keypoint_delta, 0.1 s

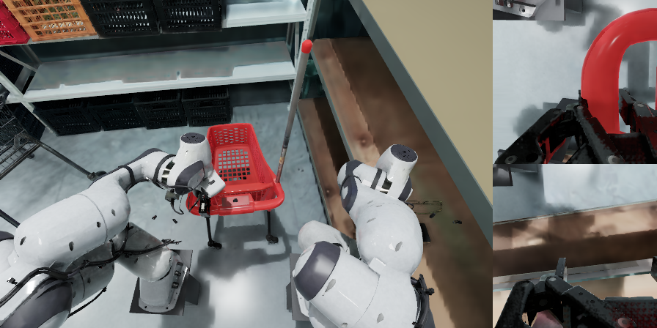R 437 926 397, 5 100 0, 3 0 100, 88. L -156 907 365, 0 97 -25, 0 25 97, 36. Camera 1621, -1 85 53, 100 1 0

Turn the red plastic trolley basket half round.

R500500500500500495500500504 L473496513494492465491509535
